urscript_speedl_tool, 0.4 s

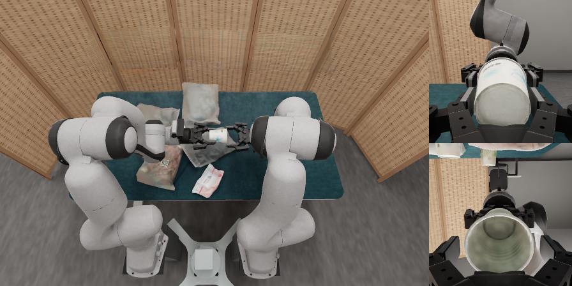R 69 934 546, -100 0 -1, 1 0 -100, 85. L 3 931 546, 100 0 1, 1 0 -100, 56. Camera 1141, 1 88 48, 100 -1 0

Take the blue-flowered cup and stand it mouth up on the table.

speedl(in_tool([-0.001, 0.000, 0.028, 0.00, 0.00, 0.00]), a=5) # right
rq_move(0) # right
speedl(in_tool([0.000, 0.000, 0.000, 0.00, 0.00, 0.00]), a=5) # left
rq_move(87) # left
